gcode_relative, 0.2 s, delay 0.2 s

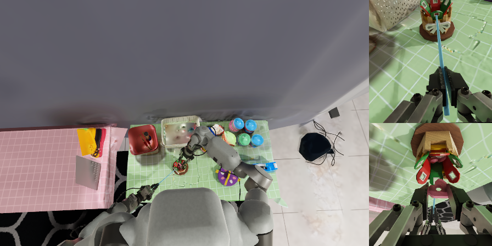R 333 25 112, -35 41 -84, -77 -64 0, 29. L 215 172 69, 49 -62 -61, -78 -63 0, 4. Camera 69 -4 1486, 36 0 -93, -4 -100 -1

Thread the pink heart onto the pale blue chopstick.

T1 G91 G1 X0.4 Y-0.1 Z-3.4 A0.1 B-0.1 C-0.3 S0.5
T2 G91 G1 X2.6 Y-3.0 Z-0.3 A0.0 B0.0 C0.0 S0.0
